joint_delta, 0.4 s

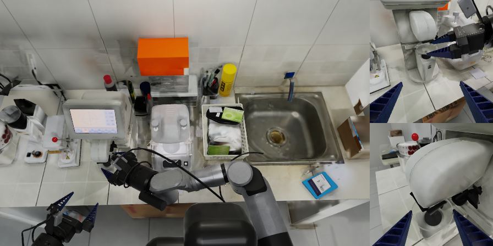R joints -102 -11 85 -88 -11 38 0, 393 338 189, 49 83 -28, 86 -50 1, 72. L joints 85 58 48 -125 10 -42 30, 242 405 209, 88 -40 -25, -40 -91 2, 103. Camera 11 52 1196, 48 -2 -88, -2 -100 1

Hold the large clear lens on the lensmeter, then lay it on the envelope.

R485502511505501495522495
